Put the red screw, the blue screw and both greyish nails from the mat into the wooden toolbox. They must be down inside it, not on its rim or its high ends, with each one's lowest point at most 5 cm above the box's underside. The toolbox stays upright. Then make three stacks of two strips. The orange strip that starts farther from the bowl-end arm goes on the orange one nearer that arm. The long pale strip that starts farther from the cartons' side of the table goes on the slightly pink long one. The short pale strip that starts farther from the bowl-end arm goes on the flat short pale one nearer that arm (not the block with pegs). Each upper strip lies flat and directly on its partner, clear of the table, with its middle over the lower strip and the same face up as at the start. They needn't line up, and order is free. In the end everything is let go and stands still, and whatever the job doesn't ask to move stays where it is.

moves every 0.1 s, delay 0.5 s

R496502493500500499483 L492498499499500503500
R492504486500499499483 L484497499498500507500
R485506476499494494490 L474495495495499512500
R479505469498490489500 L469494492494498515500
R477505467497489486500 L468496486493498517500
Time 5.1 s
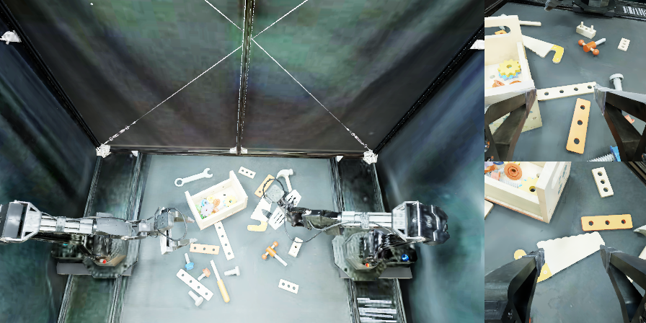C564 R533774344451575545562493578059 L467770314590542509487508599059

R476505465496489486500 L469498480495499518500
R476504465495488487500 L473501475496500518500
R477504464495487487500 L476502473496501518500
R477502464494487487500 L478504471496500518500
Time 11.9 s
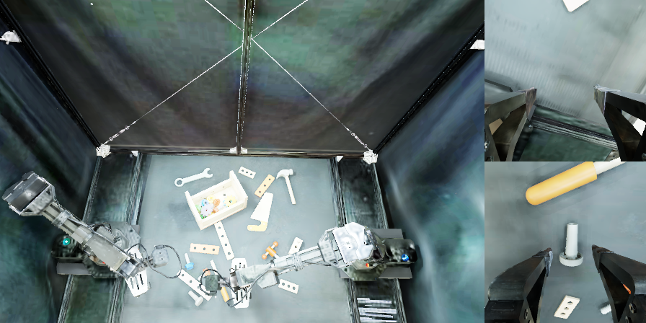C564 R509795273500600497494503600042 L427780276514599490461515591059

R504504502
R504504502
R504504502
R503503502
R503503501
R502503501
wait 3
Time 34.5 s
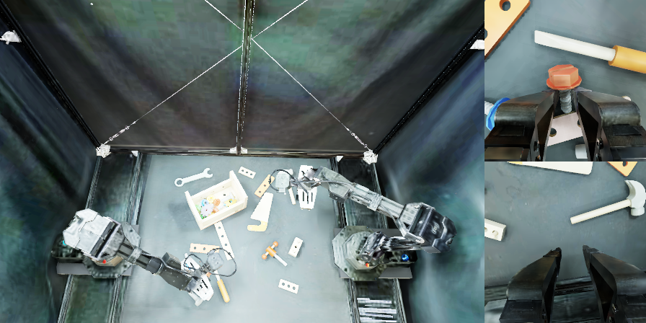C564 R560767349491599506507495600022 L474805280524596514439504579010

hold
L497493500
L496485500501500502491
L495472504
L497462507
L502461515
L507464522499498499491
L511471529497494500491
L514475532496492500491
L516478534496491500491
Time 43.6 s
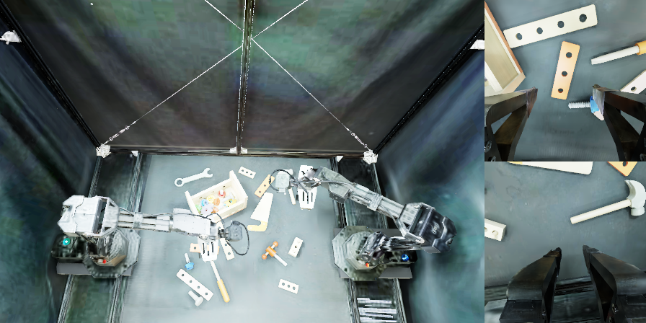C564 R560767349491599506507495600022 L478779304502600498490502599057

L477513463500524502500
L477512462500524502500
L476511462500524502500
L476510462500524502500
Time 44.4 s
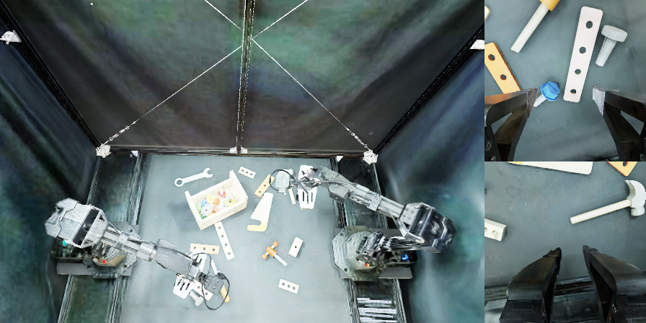C564 R560767349491599506507495600022 L466785278501600497545502589057

L487509483501505502500
L489513489501502502500
L491516492501501503500
L492518493501501503500
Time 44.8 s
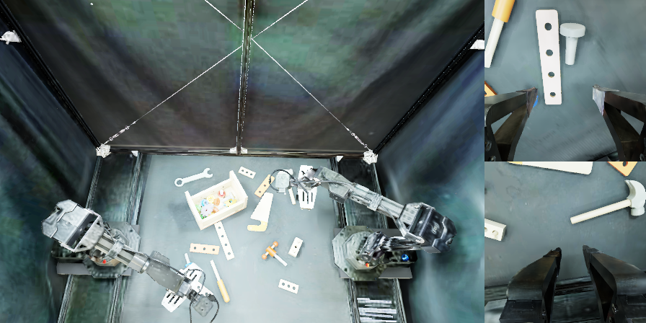C564 R560767349491599506507495600022 L461786269500600497560502580057

L491518494501501503500
L491517494501501503500
L491517494501501504500
L491517494502501503500
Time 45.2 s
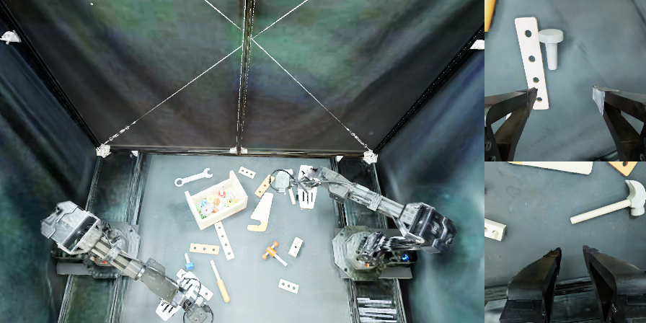C564 R560767349491599506507495600022 L459787263501600496563502578057

L491516496502501503500
L492513498502501503500
L492512499502501503500
L493511500502501503500
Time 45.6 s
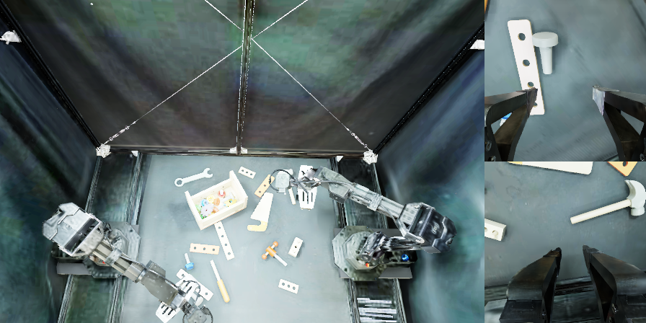C564 R560767349491599506507495600022 L458789261502600496563502578057

L493510500501501503500
L493510500501501503500
L493510500502501504500
L493509500502501503500
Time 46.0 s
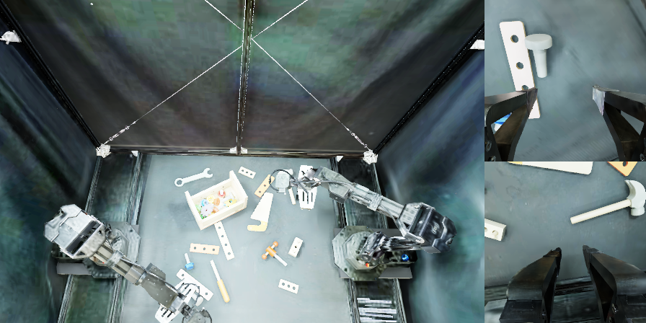C564 R560767349491599506507495600022 L458791260502600496563502578057

L494509500501501503500
L495509499501501503500
L494509500501501503500
L494509500501501503500
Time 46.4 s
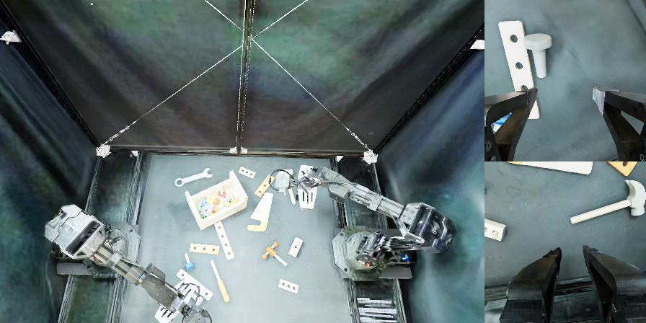C564 R560767349491599506507495600022 L457791260502600496563502578057

L494509499501501503500
L494508500502501503500
L494509500502501503500
L494509500502501503500
L494509500501501503500
L494509500501501503500
L494509500501501503500
L494509500502501503500
L494508499501501503500
L494509500501501503500
L494509500502501503500
L494508500502501503500
L494509500502501503500
L494509500501501503500
L495509500501501503500
L497508501501501503500
L499507503501501503500
L501507503501501503500
L503506504
L504506504
L503506504
L503506504
L504507504
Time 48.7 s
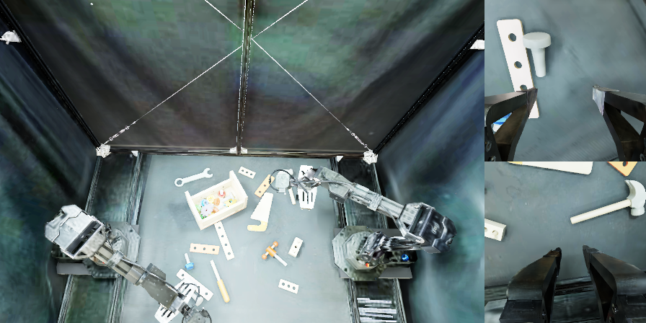C564 R560767349491599506507495600022 L457792260501600496563502577057

L504507504
L504507504
L505507503
L504507503
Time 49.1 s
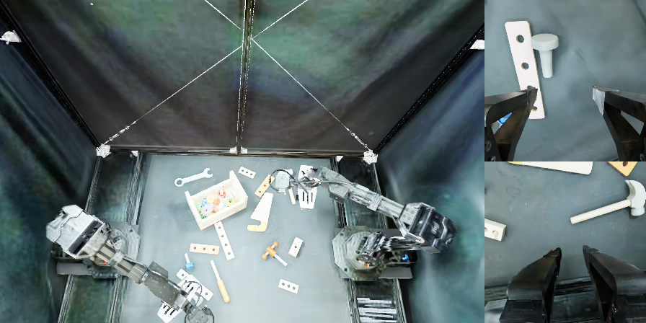C564 R560767349491599506507495600022 L459791262501600496563502577057

L504509502
L505510501
L505509500
L504510499
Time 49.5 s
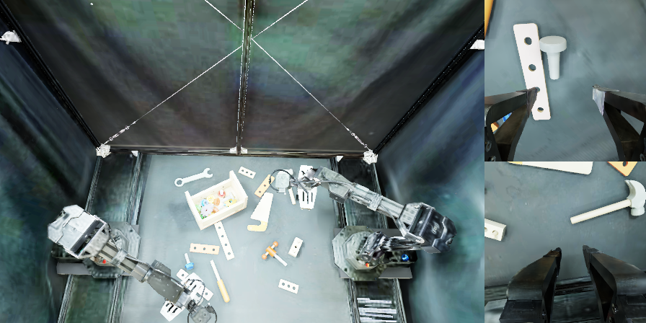C564 R560767349491599506507495600022 L461791263501600496563502577057

L504511499
L504511498
L504512498
L503512496
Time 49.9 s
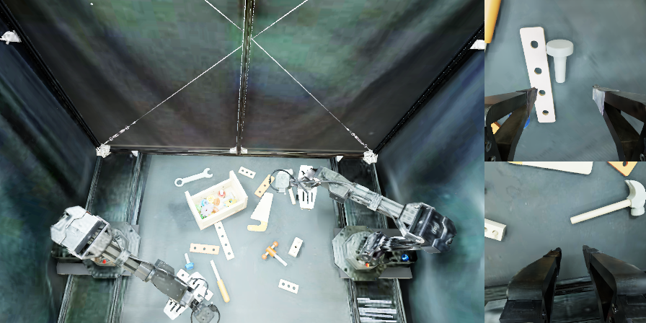C564 R560767349491599506507495600022 L464792264500600497563502577057

L503512497
L503512496
L503512496
L502511496
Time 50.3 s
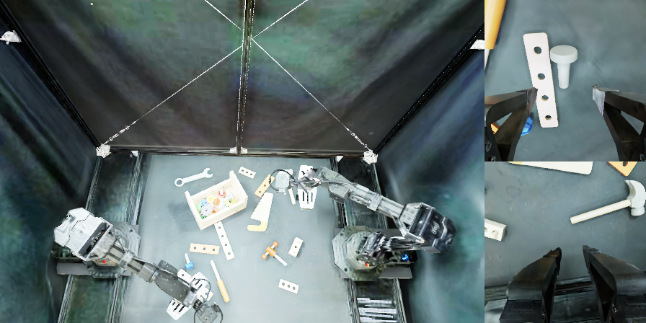C564 R560767349491599506507495600022 L466793264500600497563502577057

L502512495
L502513495
L501512495
L500512494
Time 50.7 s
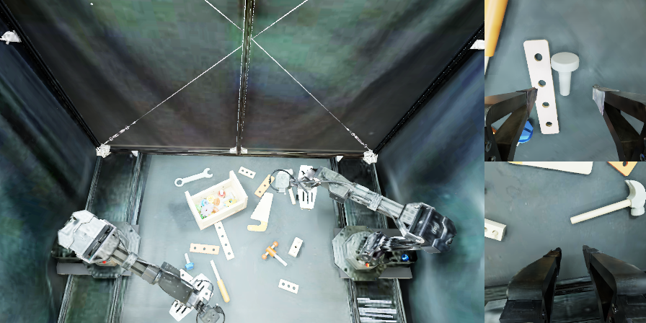C564 R560767349491599506507495600022 L467795263500600497563502577057

L500513493
L500513493
L500513494
L499513493
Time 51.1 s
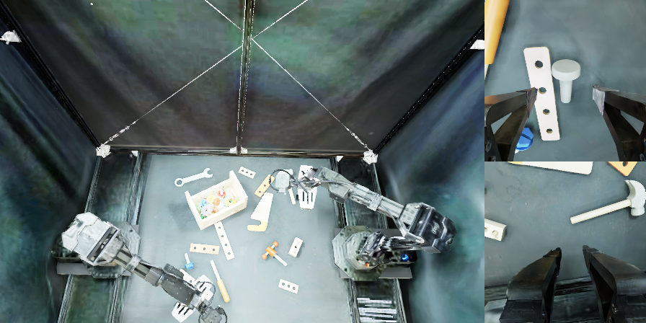C564 R560767349491599506507495600022 L469797262500600497563502577057

L499512493
L498513494
L497514495
L496516496
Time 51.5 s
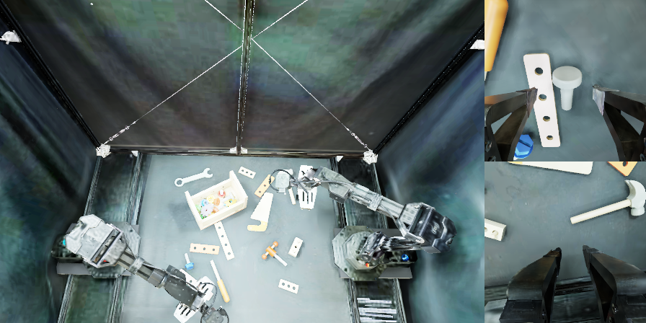C564 R560767349491599506507495600022 L470799261500600497563502577057

L495516497
L495514497
L493514498
L493515498
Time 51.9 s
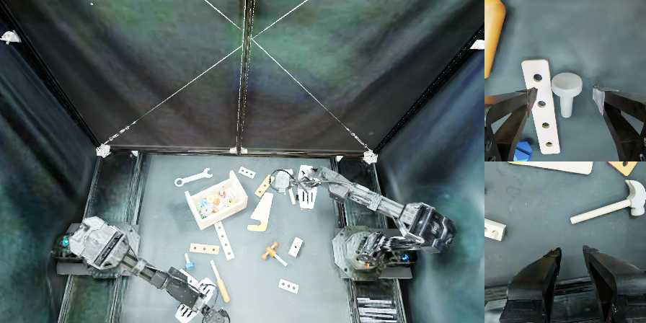C564 R560767349491599506507495600022 L471801260500600497563502577057

L492517499501500503500
L491519499501500503500
L491519499501501503500
L500500500500500500500
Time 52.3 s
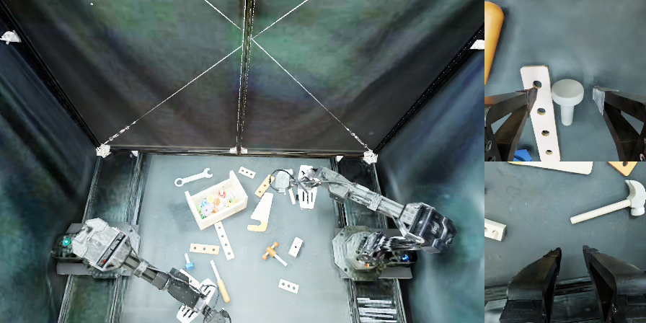C564 R560767349491599506507495600022 L472803260501600496563502577057

L500500500
hold
L498502499
L499500499
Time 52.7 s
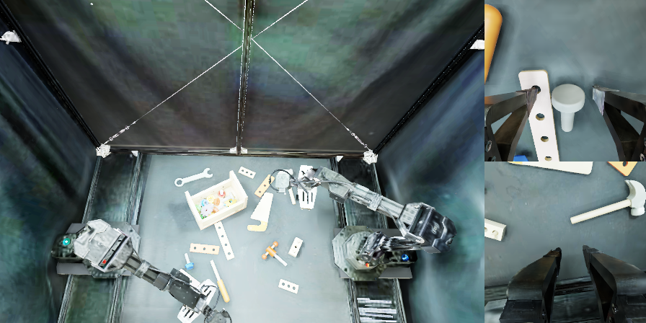C564 R560767349491599506507495600022 L473804260502600496563502578057

L498499499
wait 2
L499501498
L499502499
L499502499
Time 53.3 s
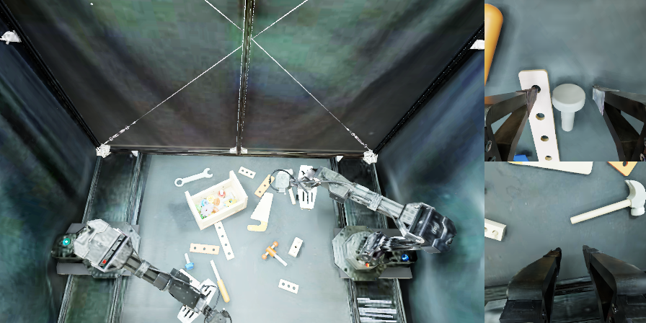C564 R560767349491599506507495600022 L473804260502600496563502578057

L499502498
L499502498
L499502499
L499502499
L499502499
L498502499
L498502499
L498502499
L498502499
L499502499
L498502499
L499502499
L499502499
L499502499
L499502499
L499502499
L499502500
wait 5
L499501500500500500460
L500501500500500500460
L499501500500500500460
L499501500500500500475
L499500500500500500482
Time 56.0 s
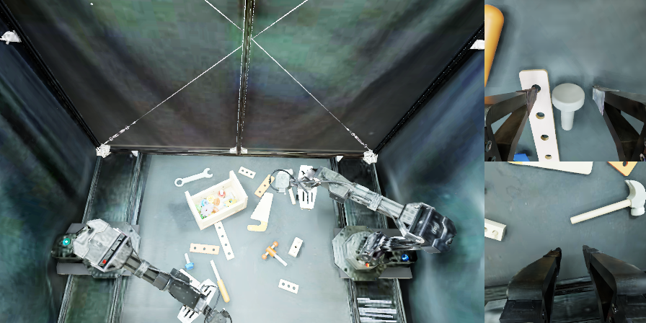C564 R560767349491599506507495600022 L473803260502600496563502578057

L499500500500500500482
L499500500500500500482
hold
hold
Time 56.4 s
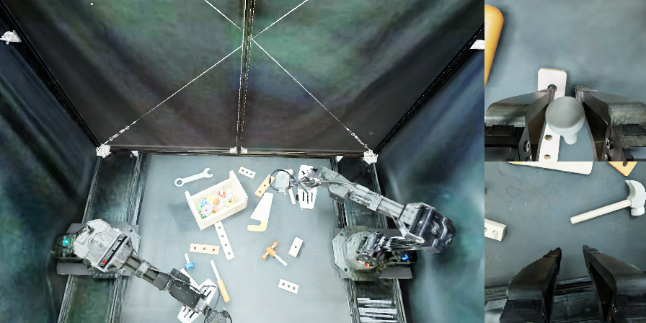C564 R560767349491599506507495600022 L473804259502600496563502578020

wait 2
L500492501
L500483502
L505471506
L511462509
L515461519
L517464525499500498490
L517469532498501496490
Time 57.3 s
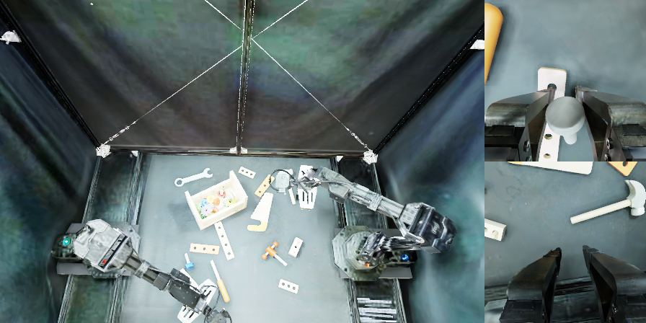C564 R560767349491599506507495600022 L472803260501600496563502578020

L516472534498503495490
L514476537498503494490
L511481538499503495490
L509485540499504495490
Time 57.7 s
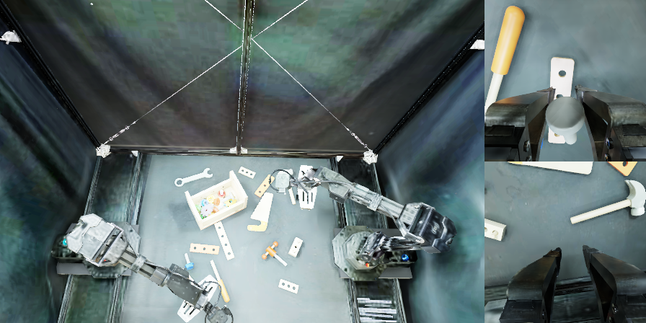C564 R560767349491599506507495600022 L474793263500600497564503577020

L509487541499504495490
L508488542499503496490
L507489541499503496490
L507490541499504495490
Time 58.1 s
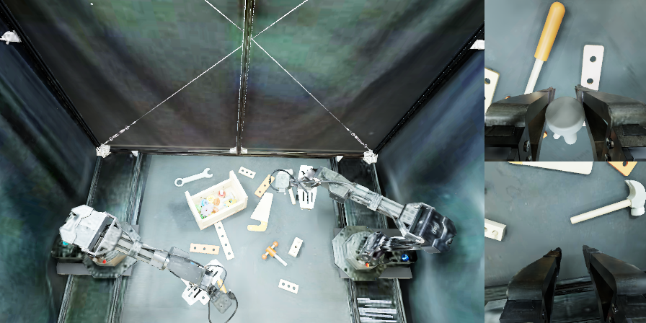C564 R560767349491599506507495600022 L479785275505600495568500573020

L507491541499504495490
L507491542499503495490
L507492542499503495490
L506493542499503495490
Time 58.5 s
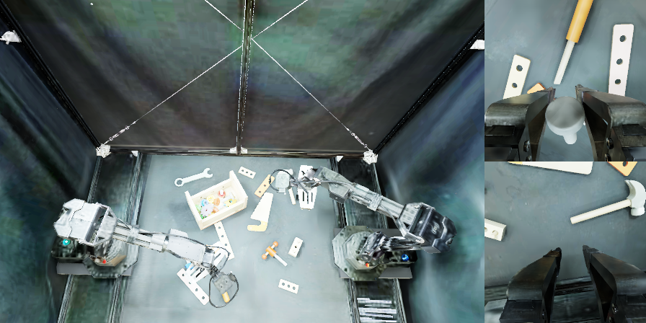C564 R560767349491599506507495600022 L482781288509599494573498568020

L506493541499503495490
L506493541499503495490
L508492542499503495490
L510492542499503494490
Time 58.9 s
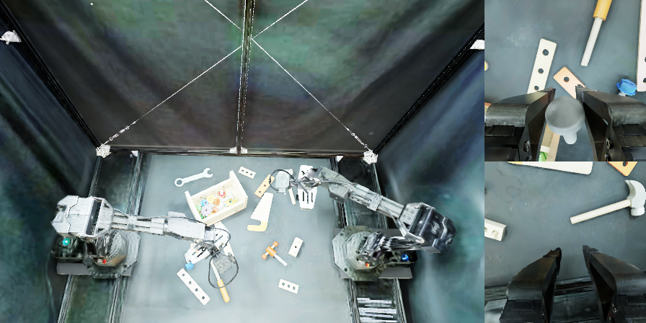C564 R560767349491599506507495600022 L484779302514599492577494563020

L510493542499503494490
L510496542499503495490
L510496542499503495490
L511497542499503495490
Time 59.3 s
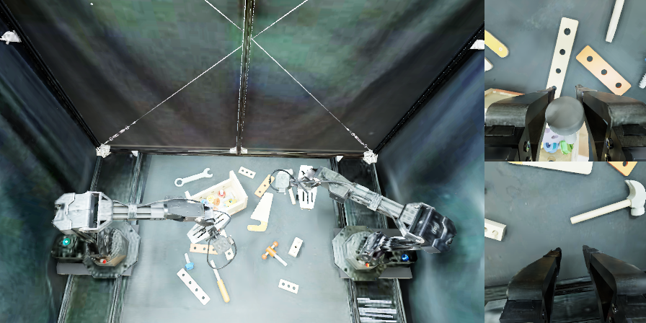C564 R560767349491599506507495600022 L486777316518598490581491558020

L511498542499503495490
L514502540499503495490
L515506538499503495490
L513515526500501497490
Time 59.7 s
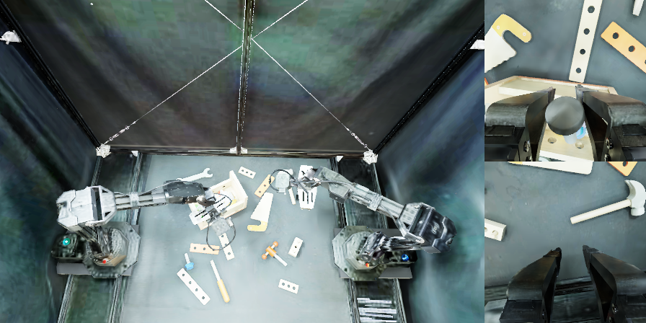C564 R560767349491599506507495600022 L488776330523597489584486552020

L510521516
L509522508
L506513504
L503511503
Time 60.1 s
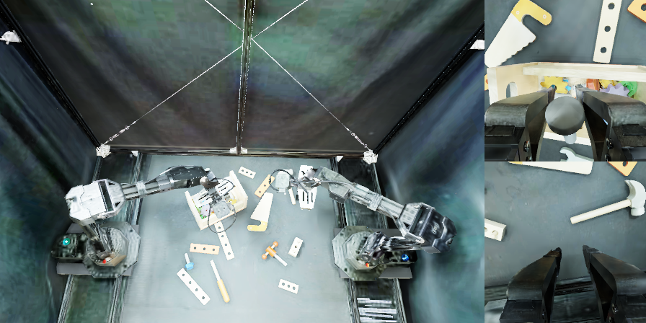C564 R560767349491599506507495600022 L492776344528595487586481547020

L502511502
L500512501
L499512500
L499511500
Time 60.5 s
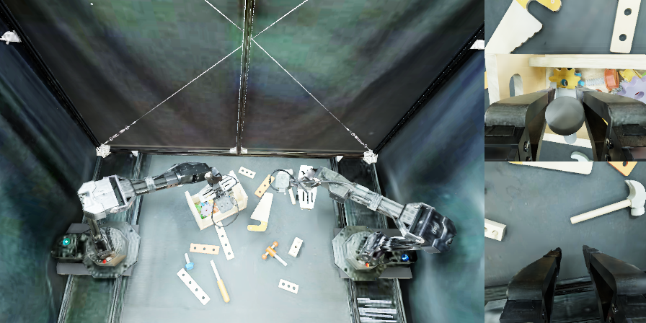C564 R560767349491599506507495600022 L495783349529595487587480546020

L499511500
L499511500
L498510500
L498507499
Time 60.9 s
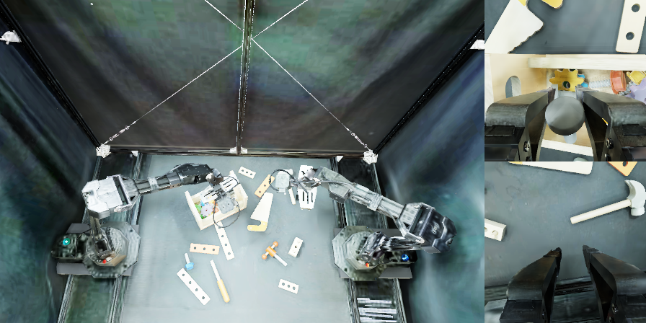C564 R560767349491599506507495600022 L496786349530595487586479546020

L498504500
L499502500
L498502500
L498502500
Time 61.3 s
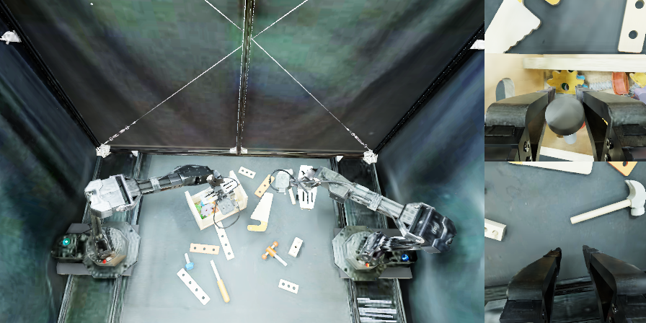C564 R560767349491599506507495600022 L496789350530595487586479546020

L498501500
L498501500
L498502500
hold
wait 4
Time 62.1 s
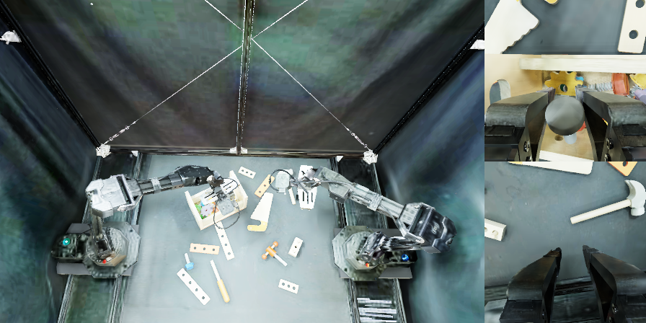C564 R560767349491599506507495600022 L496790349530595487586479546020

hold
hold
L500500500499500500514
L500500499499500500510
L500500500500500500508
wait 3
L497493500
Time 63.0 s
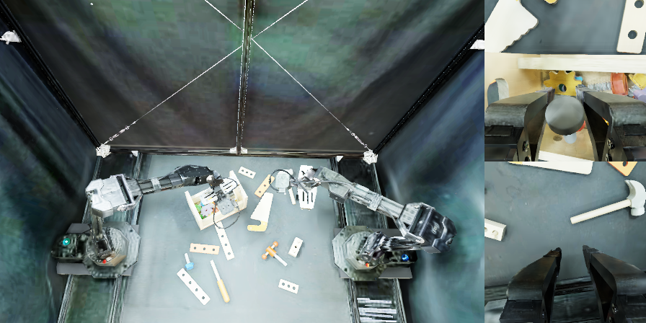C564 R560767349491599506507495600022 L496791349530595486586480547025

L493485500
L487473498500500499514
L483463497501499499514
L479461495501499499508
L478462492
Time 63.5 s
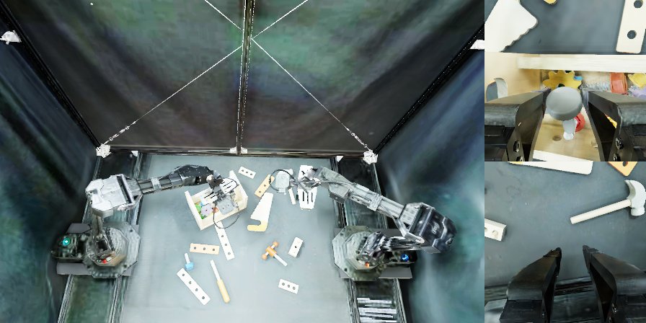C564 R560767349491599506507495600022 L496791349529595486586480547029

L477464489
L477465488
L477470483
L477474478
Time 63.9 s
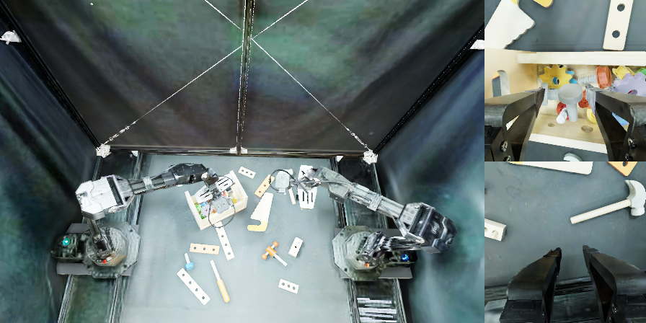C564 R560767349491599506507495600022 L491783348529595486586481546042

L478479471501501503500
L479485465503502507500
L481492462504503509500
L482497461504504509500
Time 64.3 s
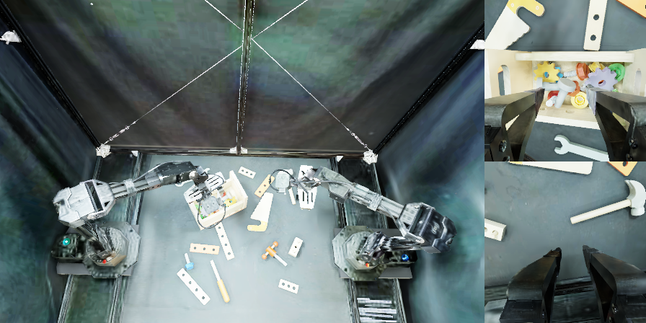C564 R560767349491599506507495600022 L483772344529595487586480547042

L481503462504504509500
L480507464504503509500
L480510465504503509500
L480512467504503509500
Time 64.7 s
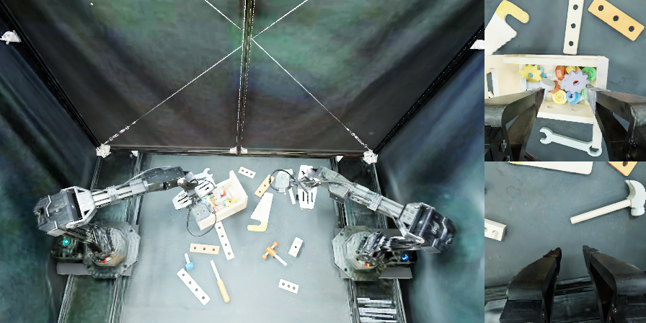C564 R560767349491599506507495600022 L475765335524596489587484547042

L479515468504503509500
L478518470504503509500
L479521471503503508500
L479523474503503508500
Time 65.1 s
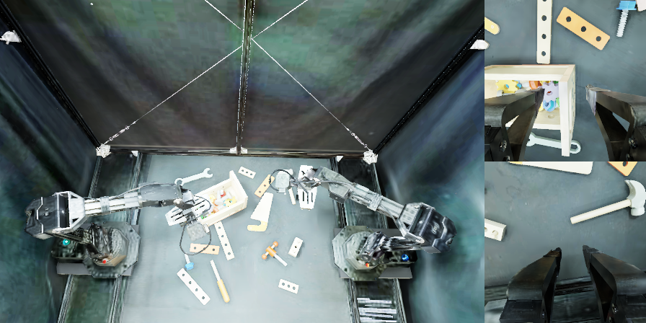C564 R560767349491599506507495600022 L469766322513599492589491544042

L481526476502502505500
L482529478
L489520486
L492520490
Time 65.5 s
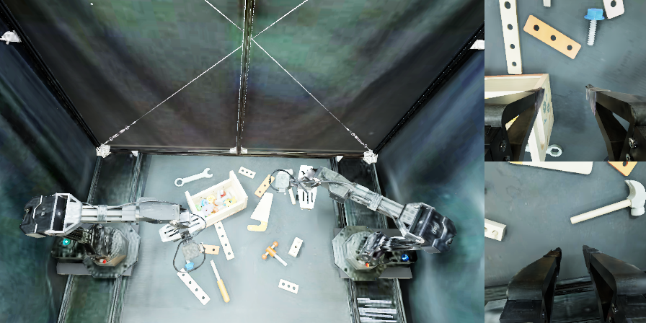C564 R560767349491599506507495600022 L461772311502600496591500542042

L493522492
L493523491
L496516493
L497514495
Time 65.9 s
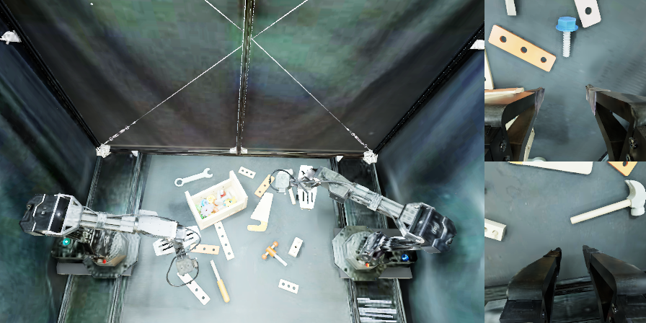C564 R560767349491599506507495600022 L455780303497600497592504540042

L498515497
L498515497
L498513498
L499511498
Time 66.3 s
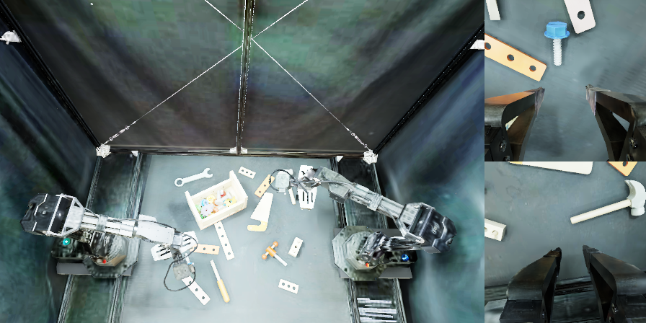C564 R560767349491599506507495600022 L453787301497600497591503540042

L498511498
L498512497
L498511497
L498508497
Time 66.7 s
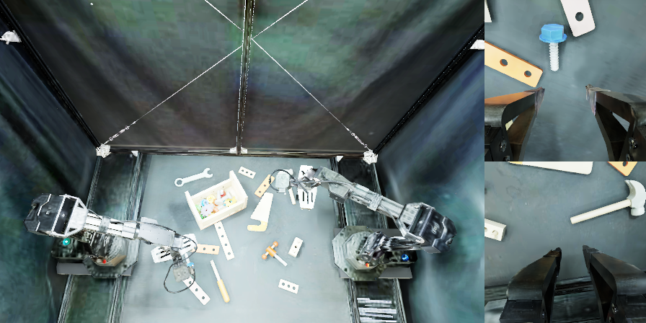C564 R560767349491599506507495600022 L452791300498600497592503540042

L499505498
L499503499
L499503499
L499503499
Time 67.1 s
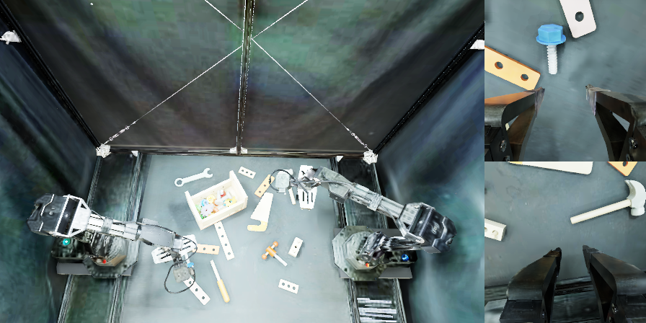C564 R560767349491599506507495600022 L452794300498600497591503540042

L499503499
L499503499
L499503499
L499502498
L499502498
L499502499
L499502499
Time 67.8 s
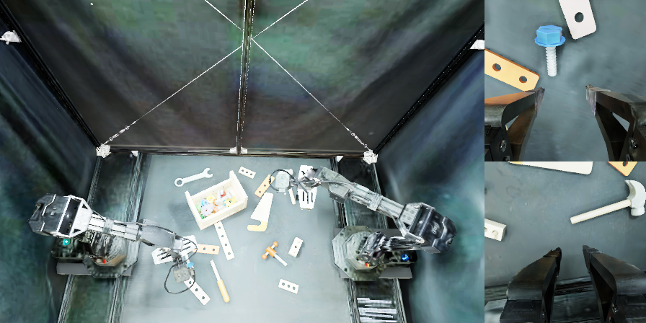C564 R560767349491599506507495600022 L452795300497600497592503540042

L499502499
L499502499
L499502499
L499502499
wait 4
L503501499
L505502497
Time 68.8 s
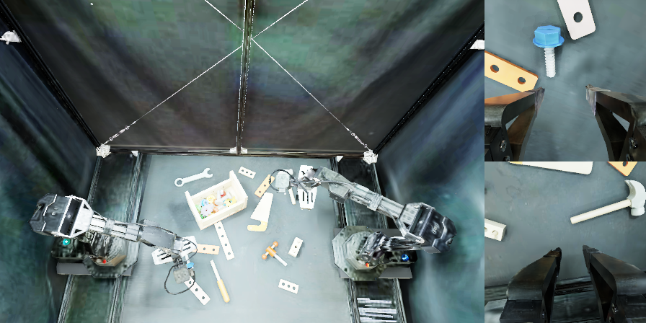C564 R560767349491599506507495600022 L452795299497600498592504540042

L505501497
L508500496
L510500495
L510500496
L510500496
L510501496
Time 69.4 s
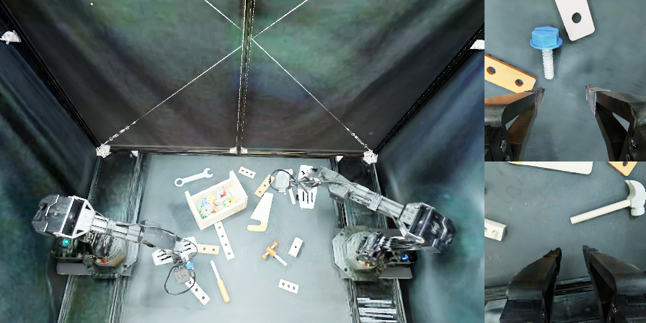C564 R560767349491599506507495600022 L451797299496600498592505540042

L510500497
L509501497
L510501496
L509500496
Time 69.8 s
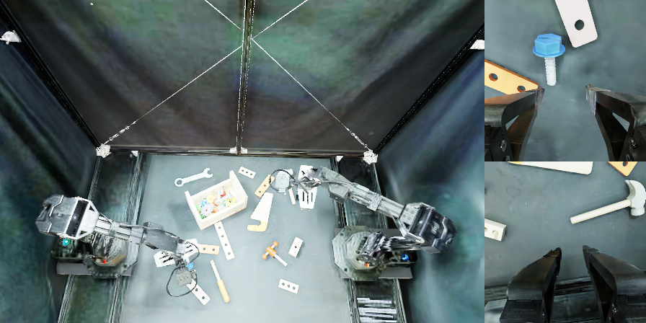C564 R560767349491599506507495600022 L453798298495600498592505540042

L508502496
L509503497
L509502498
L507503498
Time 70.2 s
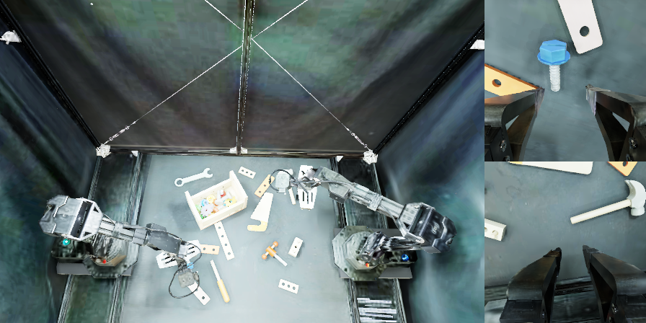C564 R560767349491599506507495600022 L455799297495600498592505540042

L507504498
L506503498
L505503499
L505503499
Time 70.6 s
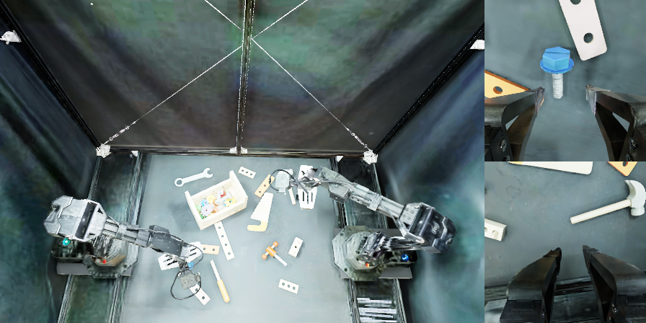C564 R560767349491599506507495600022 L456801296495600498592505540042

L503505500
L503506500
L502506500
L501506500
